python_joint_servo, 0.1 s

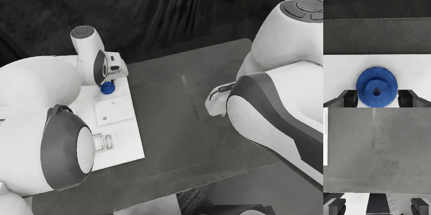R joints 1 -37 -1 -158 -1 119 46, 325 -249 316, -4 -1 -100, -1 -100 1, 77. L joints -10 51 -3 -87 3 138 33, 686 96 49, 0 0 -100, -5 -100 0, 46. Camera 167 8 790, 41 -12 -90, -30 -95 -1
right.servo_j([0.012, -0.652, -0.009, -2.763, -0.014, 2.074, 0.803])
right.gripper.move(0.077)
left.servo_j([-0.182, 0.888, -0.047, -1.519, 0.054, 2.404, 0.584])
left.gripper.move(0.046)

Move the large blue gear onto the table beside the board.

right.gripper.move(0.078)
left.servo_j([-0.180, 0.905, -0.048, -1.509, 0.053, 2.408, 0.587])
